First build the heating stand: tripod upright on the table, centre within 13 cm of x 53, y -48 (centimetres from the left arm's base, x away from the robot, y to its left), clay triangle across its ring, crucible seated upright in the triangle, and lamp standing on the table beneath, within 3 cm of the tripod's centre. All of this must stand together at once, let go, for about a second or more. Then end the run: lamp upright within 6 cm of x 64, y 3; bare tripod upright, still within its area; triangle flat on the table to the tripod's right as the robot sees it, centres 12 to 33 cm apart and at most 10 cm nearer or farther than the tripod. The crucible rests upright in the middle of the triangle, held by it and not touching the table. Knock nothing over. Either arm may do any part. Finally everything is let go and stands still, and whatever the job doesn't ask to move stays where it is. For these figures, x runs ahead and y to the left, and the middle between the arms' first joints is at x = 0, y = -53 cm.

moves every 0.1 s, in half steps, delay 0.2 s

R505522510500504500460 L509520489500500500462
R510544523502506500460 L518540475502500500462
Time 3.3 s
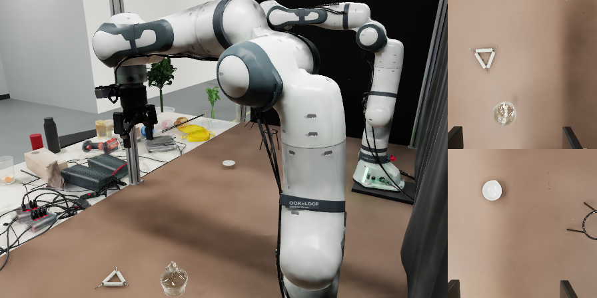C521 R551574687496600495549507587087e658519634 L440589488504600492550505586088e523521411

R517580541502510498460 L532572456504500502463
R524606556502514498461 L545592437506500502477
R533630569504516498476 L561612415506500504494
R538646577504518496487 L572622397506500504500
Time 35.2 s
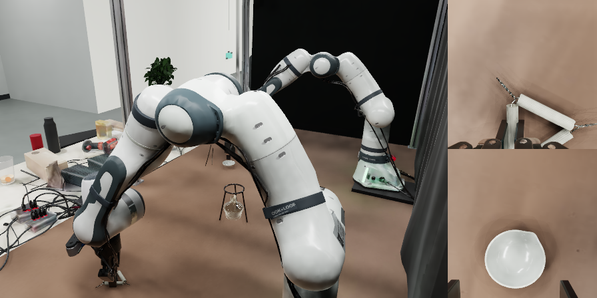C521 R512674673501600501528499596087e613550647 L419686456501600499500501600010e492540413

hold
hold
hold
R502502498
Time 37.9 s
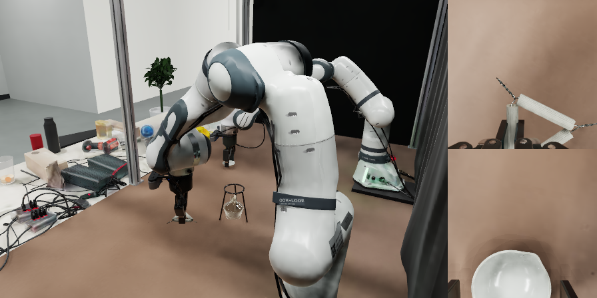C521 R510686674500600500529501596087e609558649 L469659501498600499503501600010e520524419

R502500500500498498460 L634448633500494496491
R502498500500498498460 L634450635500494496491
R502500500500500498460 L628456635498494496491
R504498500500500498460 L624466636498494494491
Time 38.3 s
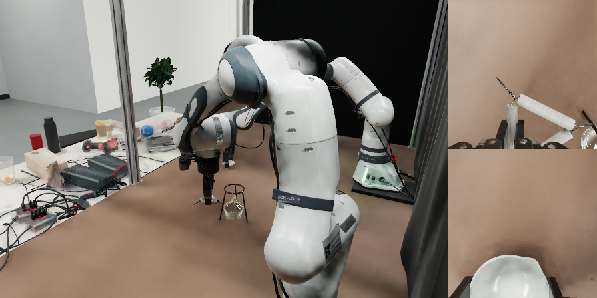C521 R509687674499600500528501596067e609558649 L493649521498600500503500600010e526524423

R504498500500500498460 L606484627498494496491
L591500618498494496491
L563520593496494496491
L542534574496494496491
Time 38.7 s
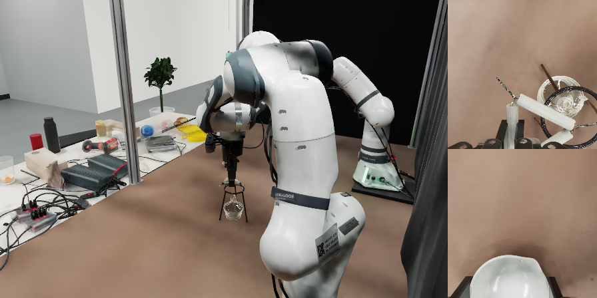C521 R509687674500600500528500596067e608559649 L512643537498600501503499600010e528526428

L520532552496494496491
L507524537498494496491
L500514526498494498491
L498508522
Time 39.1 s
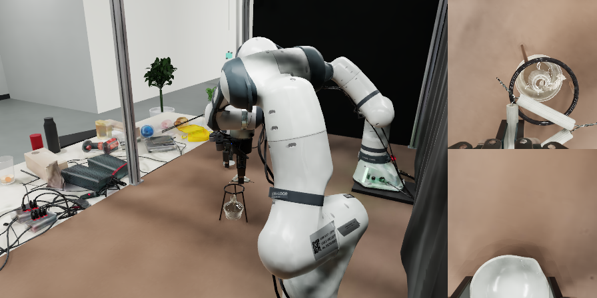C521 R510687674500600499528500596067e608559649 L518646543500600500502500600010e527529434

L498504520
L498506520
L501506518
L501508514
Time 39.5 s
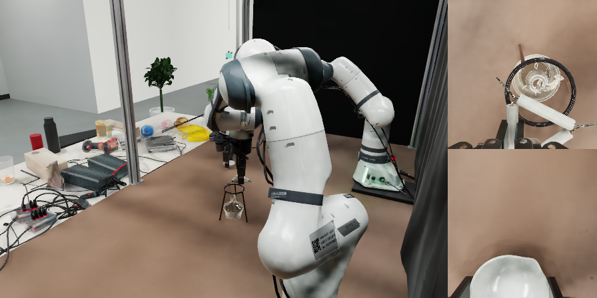C521 R510687674500600499528500596067e608559649 L517646545500600500501500600010e526530435

L501508508
L500504504
hold
L498496496
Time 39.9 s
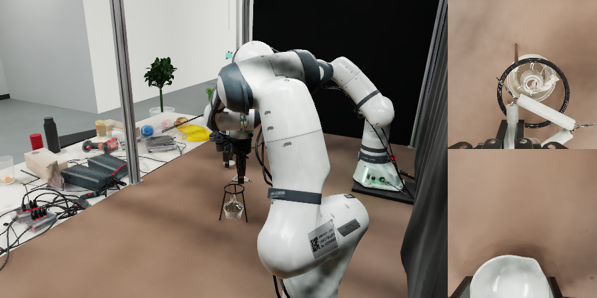C521 R510687674500600499528500596067e608559649 L518647547501600500500500600010e526531437

L500496496
L500496496
L500496496
L500496496
L500496494
L500496496
L500496494
L500496494
L500498494
L500500494
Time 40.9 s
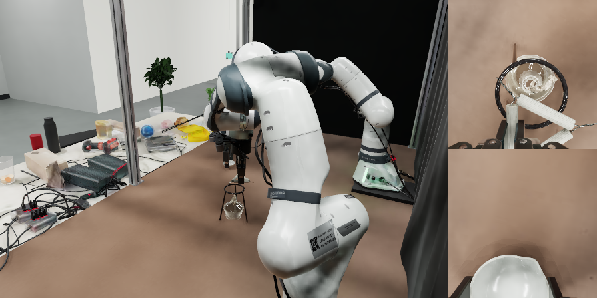C521 R510687674500600500528500596067e608559649 L518647547500600500500500600010e525532437

L500500494
L500502496
hold
hold
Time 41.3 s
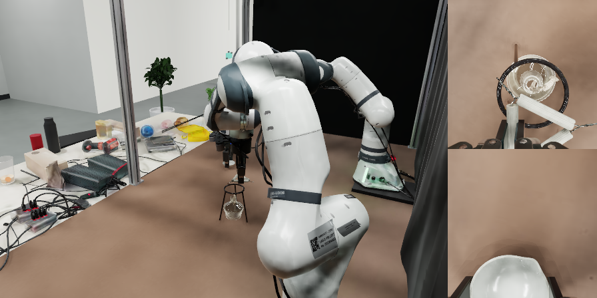C521 R510687674500600500528500596067e608559649 L518647546500600499500501600010e526531437

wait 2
L488502503
L474504504
L467510505
L465516509
L471524512
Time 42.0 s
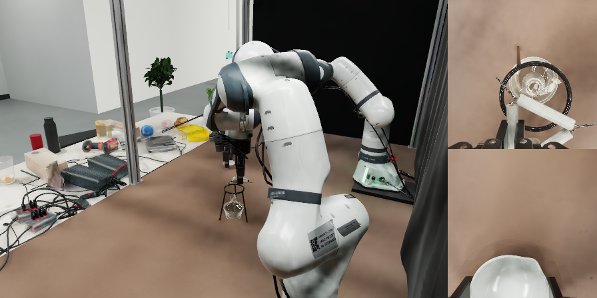C521 R510687674500600500528500596067e608559649 L516647545500600499499501600010e525531437

L479534514
L489540517
L494544520502506496491
L496542520502504496491
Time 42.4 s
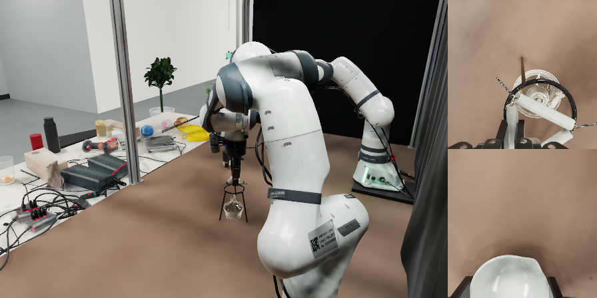C521 R510686674500600500528500596067e608559649 L512649545499600498498502600010e525532437

L498536520504504496491
L496526520504504496491
L496520520504504498491
L497516518
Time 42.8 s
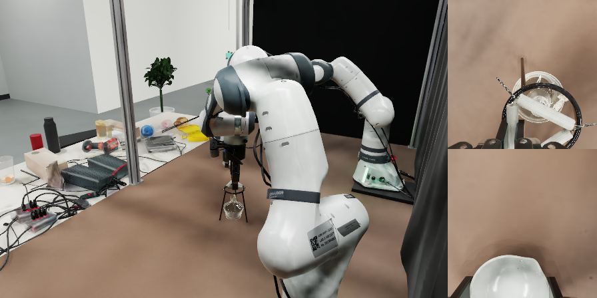C521 R510686674500600500528500596067e608559649 L512653545500600498498502600010e524533439

L499514518
L499514518
L499514518
L499514516
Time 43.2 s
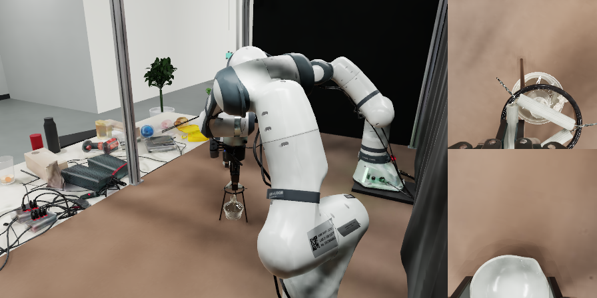C521 R510686674500600500528500596067e608559649 L512653545499600498499502600010e523534439

L499510512
L497506510
L497500508
L498496506
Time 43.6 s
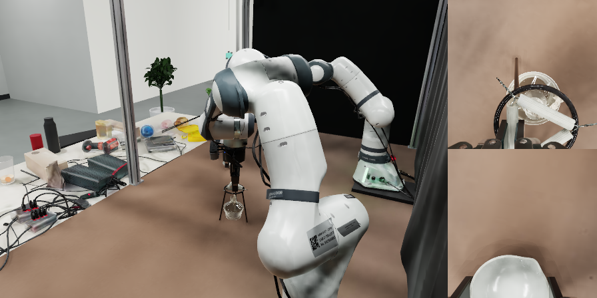C521 R510686674500600500528500596067e608559649 L512655546500600499500501600010e523534440

L500496502
hold
hold
hold
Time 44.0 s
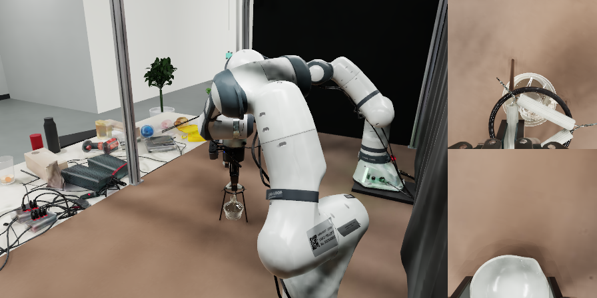C521 R510686674500600500528500596067e608559649 L511655547500600500500500600010e522535440

hold
hold
hold
hold
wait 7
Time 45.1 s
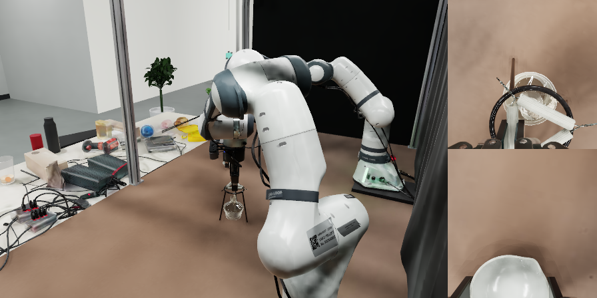C521 R510686674500600500528500596067e609558649 L512655547500600500500500600010e522535440

R500492500 L498500500500500500514
R500482500 L500500500500500500511
R499470488500486500490 L500500500500500500511
R500462476500474500490
R500454444500454500490 L500488500
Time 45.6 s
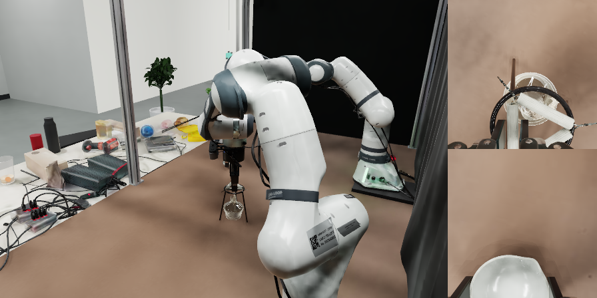C521 R510685674500600500528500596067e609558648 L512655547500600500500500600020e522535440

R503450416498442500490 L500476500
R504444380498432500490 L498462496500504500500
R505438356496424500490 L497448492500508500500
R507432338496418500490 L486444473500516500500
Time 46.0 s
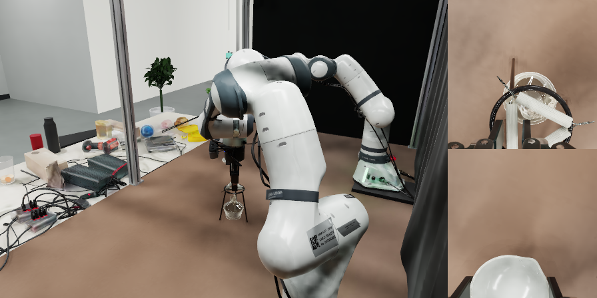C521 R509679667500600501508499600067e611553646 L512654547500600499500501600021e522535440

R507430332498412500490 L479444456500522500500
R505430332498408500490 L466450427500528498500
R505432332498406500490 L460458402500532496500
R503432334498404500490 L446468369500536496500
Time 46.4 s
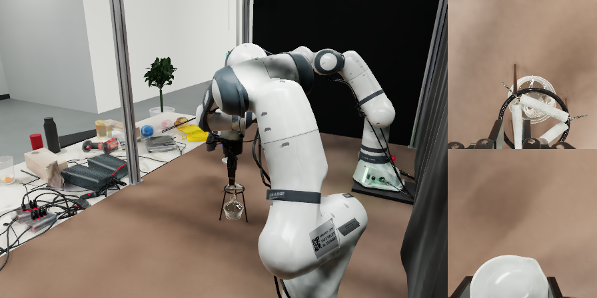C521 R509668639500600501462499592067e615546639 L508646545499600499511501599021e523531435

R501434336498404500490 L436472348500538498500
R499434335498404502490 L427478332502538498500
R495432335496406502490 L423482327506540500500
R491432335496408500490 L422484325508540501500
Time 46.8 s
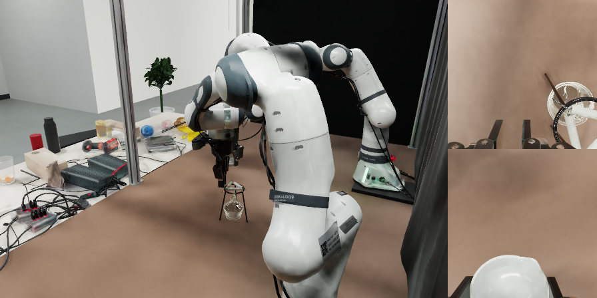C521 R511658612501600501423499564067e617541632 L496642527501600496532503595021e526525424

R487430334496412500490 L420486325508538503500
R481434338496416500490 L421488331508536503500
R479442342496422500490 L424490341508534503500
R475460360494430500490 L435494364510530503500
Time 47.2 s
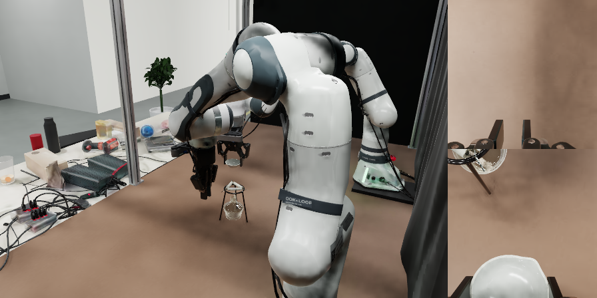C521 R513649589500600502404500528067e618540626 L484641504502600496551503586021e533519413

R470476373492436499490 L445498383510526503500
R467502407492452497490 L463504415510518503500
R465520433492466497490 L475510440510512503500
R465524461490480497490 L488506469510506503500
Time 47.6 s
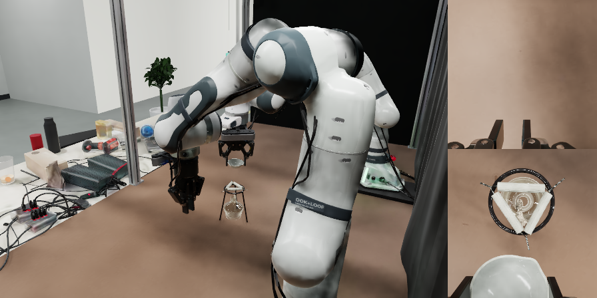C521 R514641568499600504400499493067e617541619 L473641483501600495565503576021e539517405

R468520477490488497490 L497502488510502501500
R469510485490494497490 L502496498510500501500
R471502488492494499490 L502494500510498503500
R475500488492496499490 L502494500510496503500
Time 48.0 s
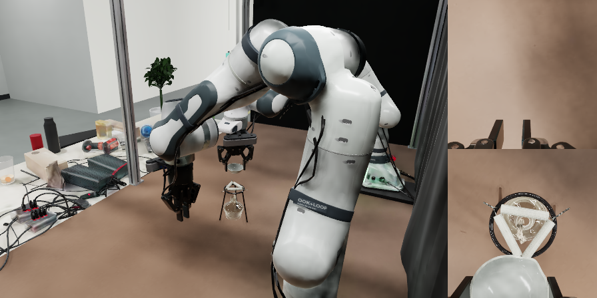C521 R513643563500600504401500484067e614544617 L470642477501600496569503573021e541517404

R477500488492496499490 L502494500510496503500
R479502488492496497490 L502494498508498503500
R483502493494498498490 L502494496
R488500497 L504496498
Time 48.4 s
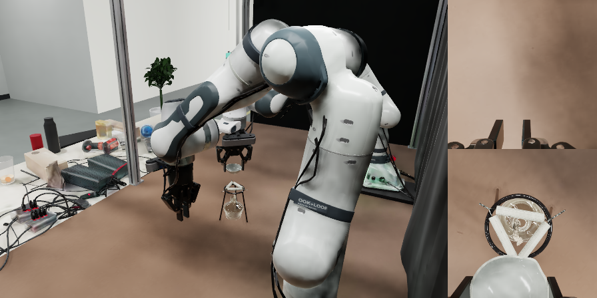C521 R511643562500600502402500482067e613546617 L470642477500600499568501574021e542516403

R494498500 L504498502
L504500504
R504496500 L502502504
R506496498 L500504504
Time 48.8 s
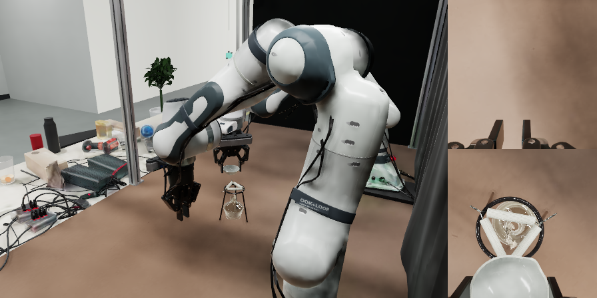C521 R509644562501600500402501482067e611548618 L471641477499600500568501574021e544516402

R506498500 L498504502
R504498502 L498504502
R504498504 L498504502
R504498504 L498504504
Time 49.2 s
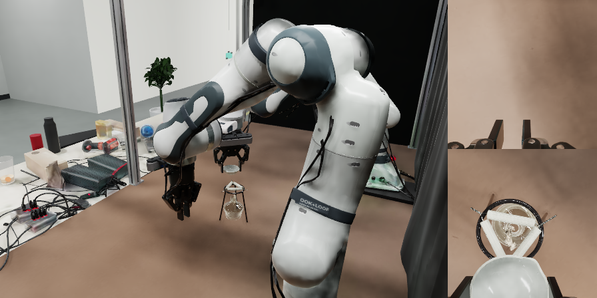C521 R509644561501600499402501482067e611548618 L471641477499600500568500574021e544516402

R504498504 L498504504
R504498504 L498504504
R504498504 L498504504
R504498504 L498504504
R504498504 L498502504
R504498504
R502500504
L498498502
hold
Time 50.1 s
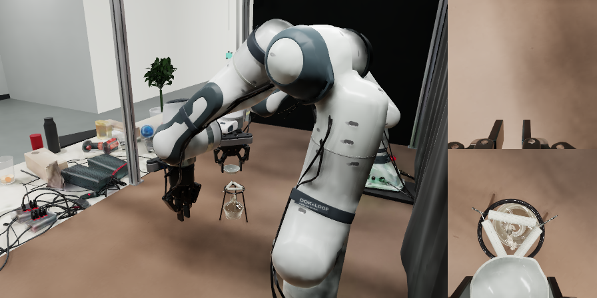C521 R510643561501600500402501481067e611548618 L471642477500600500568500574021e543516402

hold
hold
hold
hold
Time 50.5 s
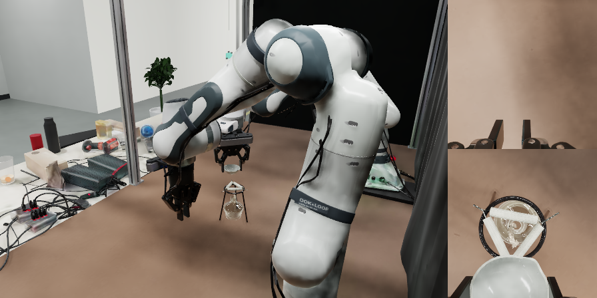C521 R510643562501600500402501481067e612547617 L470642477500600500568500574021e543516402

R504502480
R507502466
R510506455
R510510451
R505518456
R501526464
R496536476
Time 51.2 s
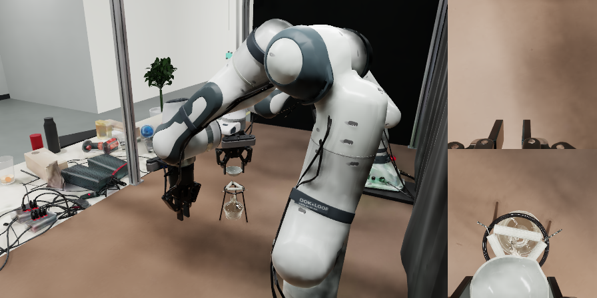C521 R512643557501600501402501481067e612547616 L470642477500600500568500574021e543516402

R492544479
R487548483
R487546485
R487540487
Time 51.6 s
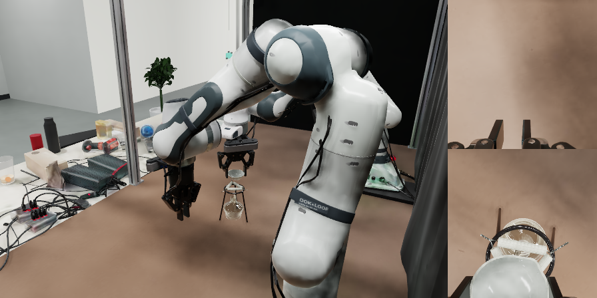C521 R514647554501600502402501481067e612548614 L470642477500600500568500574021e543516402

R487532487
R487524485
R487518485
R487514485
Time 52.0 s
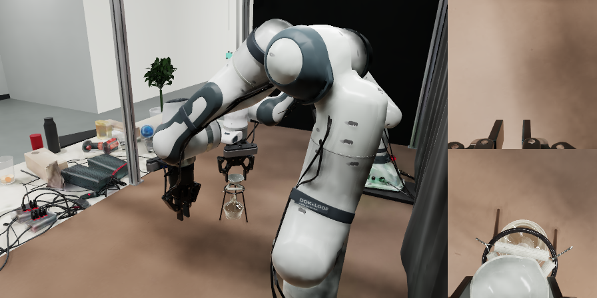C521 R514651554501600502402502481067e611549614 L470642477500600500568500574021e543516402

R487514485
R487514485
R489514487
R491510491
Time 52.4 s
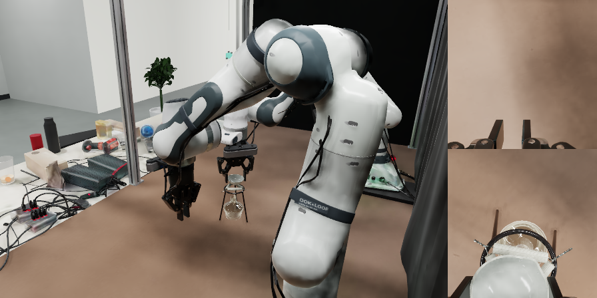C521 R513651554501600501402501481067e610550614 L471642477500600500568500574021e543516402

R490504495
R492500497
R494498498
R496498498
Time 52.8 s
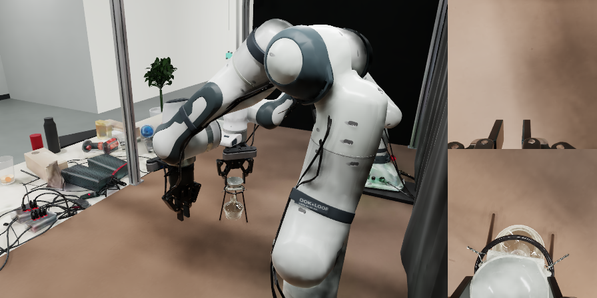C521 R512653553500600500402500482067e609551614 L471642477500600500568500574021e543516402

hold
hold
hold
R504498502
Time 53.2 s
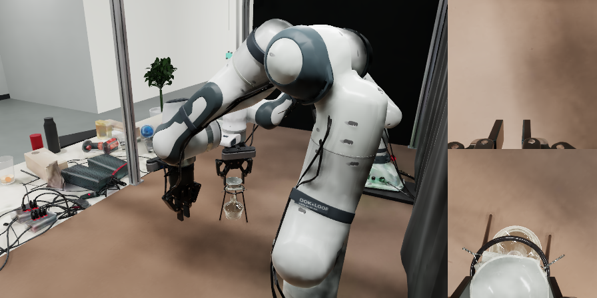C521 R512653552500600500402500482067e609552614 L471642477500600500568500574021e543516402

R504498502
R504498502
R504498502
R504498502
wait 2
R502498500500500500521
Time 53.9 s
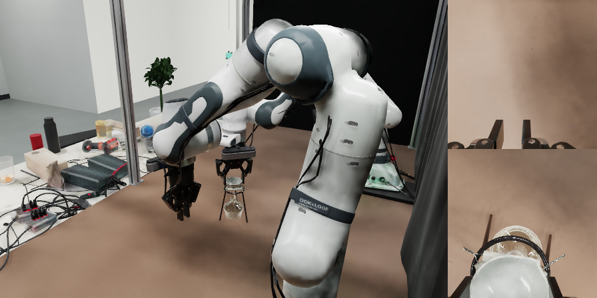C521 R512653552500600500402500482067e609552614 L471642477500600500568500574021e543516402

R502498500500500500521
R502498500500500502521
R502498500500500502514
hold
